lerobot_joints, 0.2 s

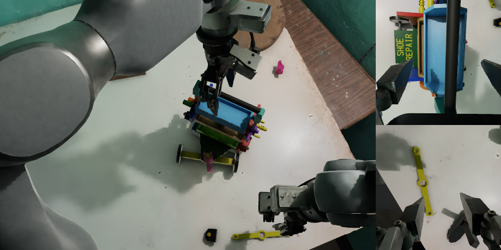R joints 70 69 -113 129 93 -33 -8, 265 -53 107, -4 14 -99, 100 7 -3, 48. L joints 118 75 -72 -71 -64 6 79, 488 83 242, -28 -17 -95, -91 38 20, 84. Camera 183 140 922, 33 2 -94, 6 -100 0
{"right_j1.pos": 69.7, "right_j2.pos": 68.6, "right_j3.pos": -113.5, "right_j4.pos": 129.4, "right_j5.pos": 92.8, "right_j6.pos": -32.5, "right_j7.pos": -8.4, "right_grip.pos": 54, "left_j1.pos": 117.7, "left_j2.pos": 74.6, "left_j3.pos": -72.5, "left_j4.pos": -70.9, "left_j5.pos": -63.9, "left_j6.pos": 5.6, "left_j7.pos": 78.8, "left_grip.pos": 95}

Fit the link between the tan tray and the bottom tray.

{"right_j1.pos": 70.9, "right_j2.pos": 75.2, "right_j3.pos": -114.1, "right_j4.pos": 130.4, "right_j5.pos": 97.6, "right_j6.pos": -30.3, "right_j7.pos": -5.3, "right_grip.pos": 53, "left_j1.pos": 117.7, "left_j2.pos": 74.6, "left_j3.pos": -72.5, "left_j4.pos": -70.9, "left_j5.pos": -63.9, "left_j6.pos": 5.6, "left_j7.pos": 78.8, "left_grip.pos": 95}
